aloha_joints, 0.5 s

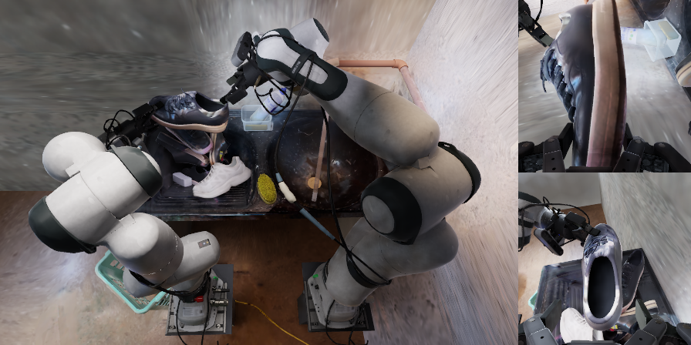R joints 54 -12 -28 -116 45 127 -74, 500 119 362, 10 76 -64, 98 -19 -7, 89. L joints 23 -4 18 -141 -93 92 -121, 526 351 265, 70 -71 2, 17 14 -98, 62. Camera -184 17 1000, 51 0 -86, -2 -100 -1
[0.405, -0.067, 0.316, -2.457, -1.622, 1.613, -2.106, 0.70, 0.950, -0.205, -0.493, -2.024, 0.785, 2.219, -1.290, 1.00]

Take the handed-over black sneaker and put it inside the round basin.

[0.405, -0.065, 0.316, -2.455, -1.622, 1.613, -2.107, 0.26, 0.993, -0.146, -0.482, -2.054, 0.885, 2.319, -1.348, 1.00]
